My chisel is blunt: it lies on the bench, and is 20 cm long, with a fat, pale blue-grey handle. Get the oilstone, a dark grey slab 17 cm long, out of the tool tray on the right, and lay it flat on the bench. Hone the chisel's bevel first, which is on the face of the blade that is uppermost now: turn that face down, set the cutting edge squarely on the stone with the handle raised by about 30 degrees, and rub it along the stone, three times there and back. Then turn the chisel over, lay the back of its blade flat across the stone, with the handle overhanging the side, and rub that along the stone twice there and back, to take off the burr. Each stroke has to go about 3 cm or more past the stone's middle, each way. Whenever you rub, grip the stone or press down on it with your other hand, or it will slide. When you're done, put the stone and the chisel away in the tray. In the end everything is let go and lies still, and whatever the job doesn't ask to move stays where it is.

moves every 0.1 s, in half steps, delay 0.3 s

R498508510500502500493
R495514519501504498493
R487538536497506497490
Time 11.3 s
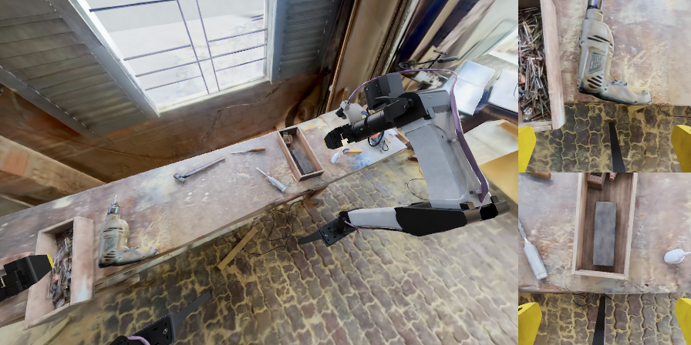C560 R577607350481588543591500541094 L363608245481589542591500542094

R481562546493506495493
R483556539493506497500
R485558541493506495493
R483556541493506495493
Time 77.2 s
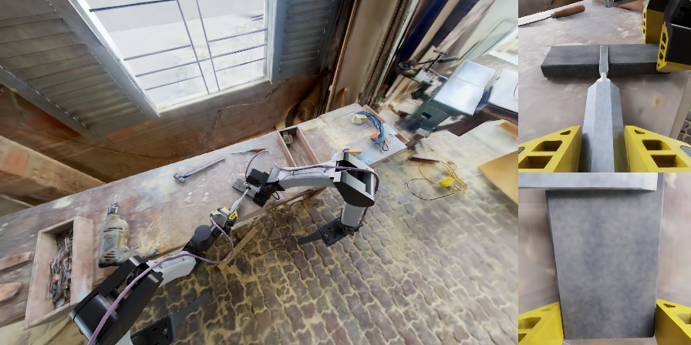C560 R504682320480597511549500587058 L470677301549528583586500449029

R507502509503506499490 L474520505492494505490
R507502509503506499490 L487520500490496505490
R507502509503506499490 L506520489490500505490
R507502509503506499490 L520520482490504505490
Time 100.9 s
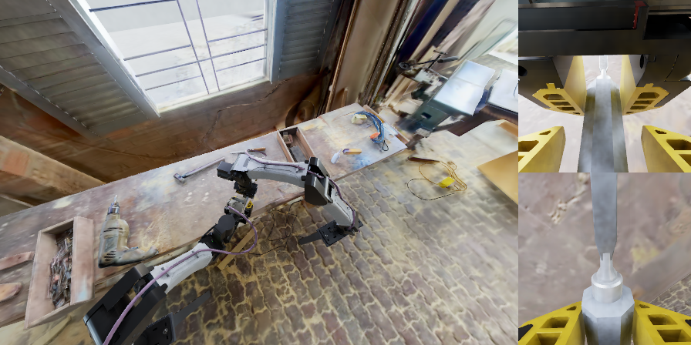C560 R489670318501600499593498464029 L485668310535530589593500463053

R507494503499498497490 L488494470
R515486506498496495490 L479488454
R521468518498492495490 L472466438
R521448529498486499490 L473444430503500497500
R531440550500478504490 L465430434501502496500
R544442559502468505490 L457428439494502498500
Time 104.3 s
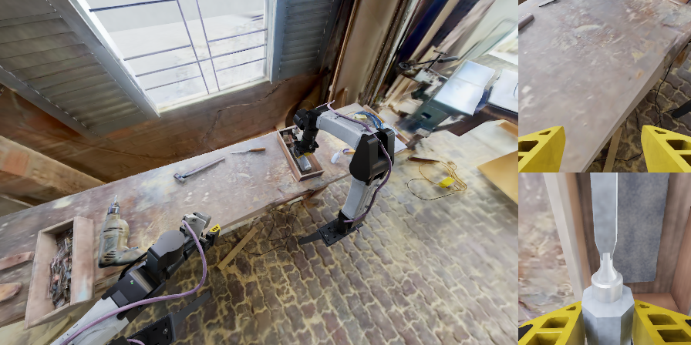C560 R559657366502600498596498529029 L458644280536559572590501455053

R508516529
R508516531500498504490
R504516529
R501518530
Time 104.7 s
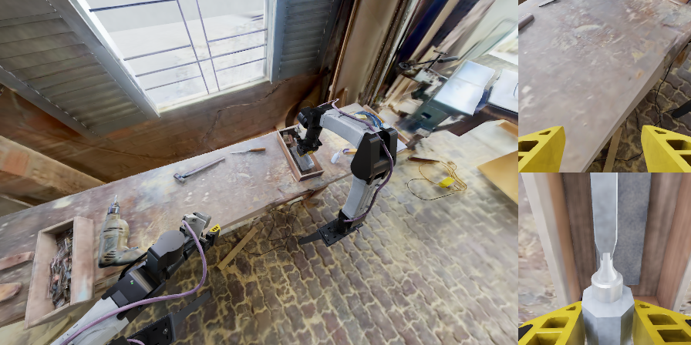C560 R562657368502600499595498532029 L458644280536559572590501455053

R502518529499500504490
R500520528
R497524525
R494526517
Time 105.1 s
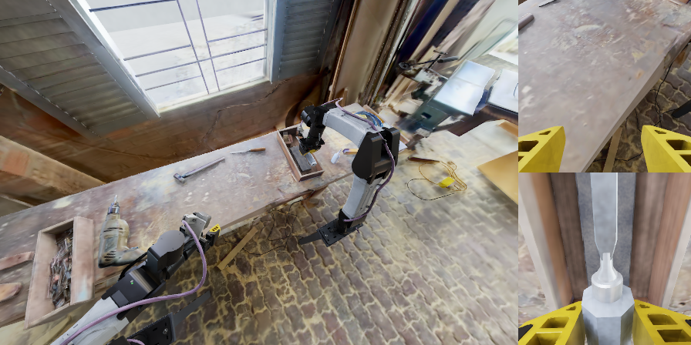C560 R565656370502600500595498531029 L458644280536559572590501455053

R491526514
R491524514
R491524514
R491524514
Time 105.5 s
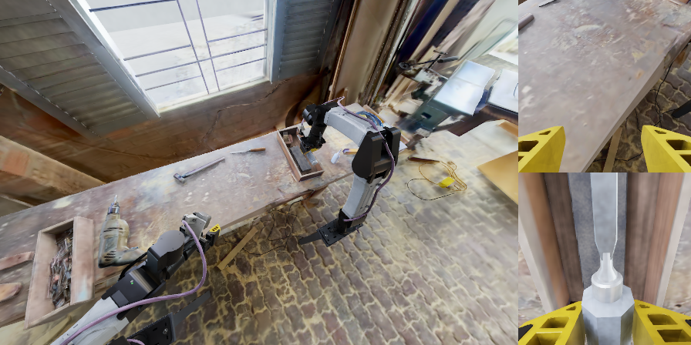C560 R566656371502600501595498530029 L458644280536559572590501455053

R491522512
R492512510
R495502509
R495496509
R496498505
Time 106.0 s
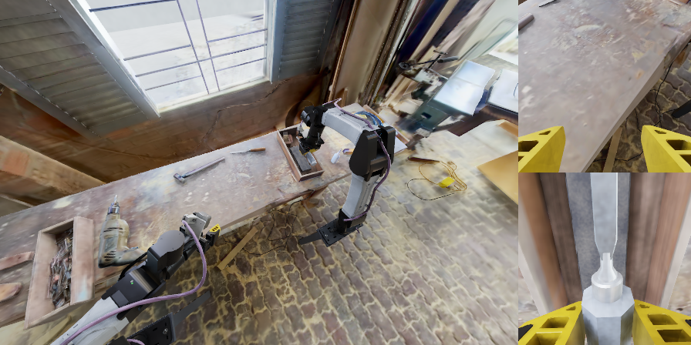C560 R566659372503600498595498531029 L458644280536559572590501455053

hold
hold
hold
hold
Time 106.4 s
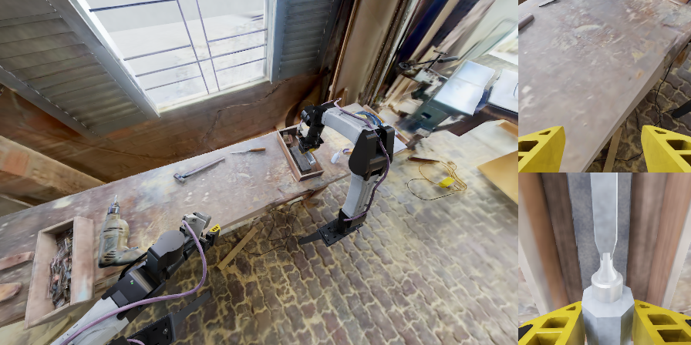C560 R565659373501600499595499531029 L458644280536559572590501455053

R501508498
R501516498
R501534496
R503552491
R503562486
R503558493
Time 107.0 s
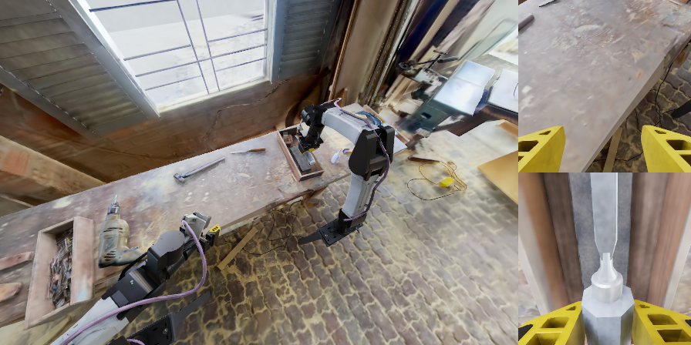C560 R565659374501600500595499531029 L458644280536559572590501455053

R501548498
R500542500
R501538496
R500534494
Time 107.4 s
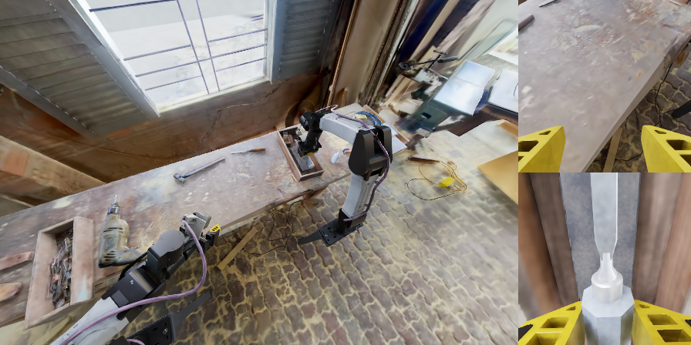C560 R565667373501600499595499531029 L458644280536559572590501455053

R502534490
R503528491
R502528488
R502530490
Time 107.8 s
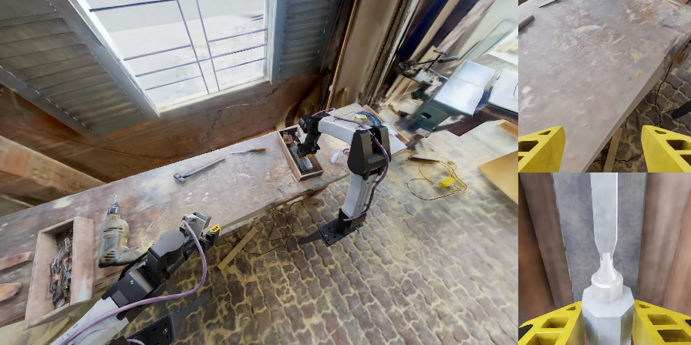C560 R565670374500600501595499531029 L458644280536559573590501455053

R502528488
R502524488
R503518486
R503514486
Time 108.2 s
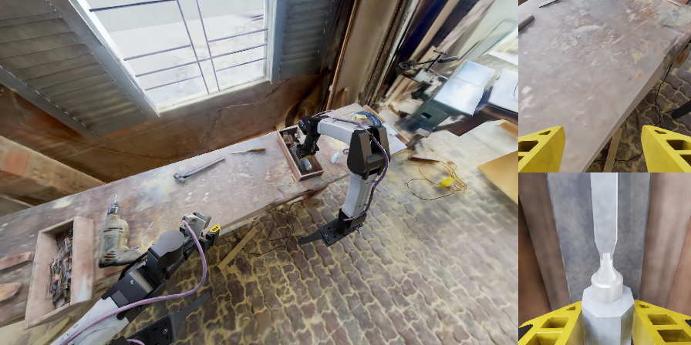C560 R565673374500600501595499531029 L458644280536559573590501455053

R503514486
R504514484
R505510487
R503506493
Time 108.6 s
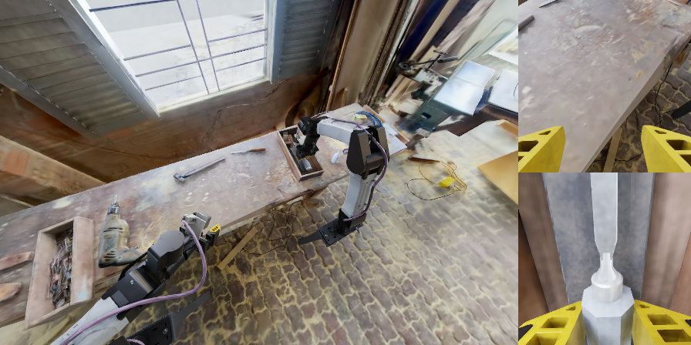C560 R565674374500600501595499531029 L458644280536559573590501455053

R501504496
R501504496
R501504496
R501504496
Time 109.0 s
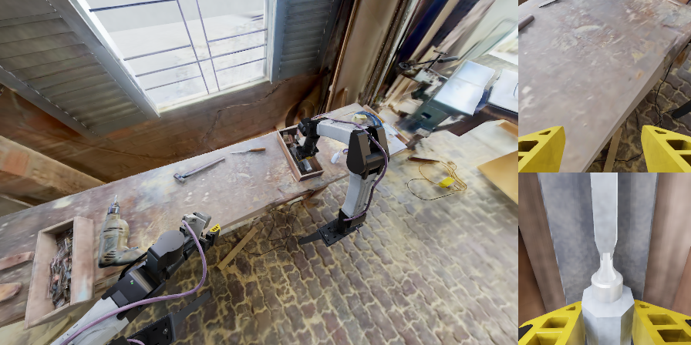C560 R565675373501600500595499531029 L458644280536559573590501455053

R501504496
R501504496
R501504496
R501504496
R501502496498502499514
R501502496498500499513
R501502496498500499512
hold
R499494504
R499494504
R499486504
